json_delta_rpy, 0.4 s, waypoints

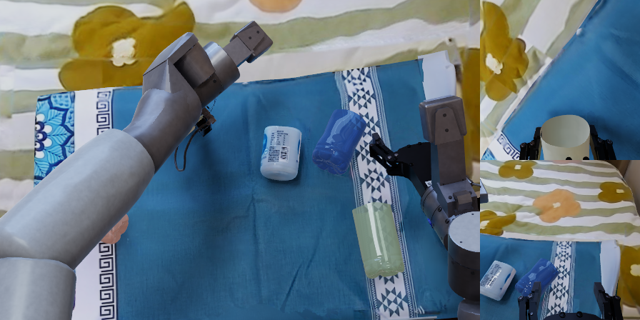R 470 -243 173, 81 9 -58, 12 -99 1, 70. L 592 70 40, 23 10 -97, -75 -62 -24, 59. Camera 105 20 1121, 34 -3 -94, -8 -100 0

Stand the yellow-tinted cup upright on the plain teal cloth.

{"left": {"position": {"x": -8.3, "y": -3.4, "z": 40.0}, "rotation": {"roll": -7.9, "pitch": -2.7, "yaw": -3.0}, "grip": 0.75}}
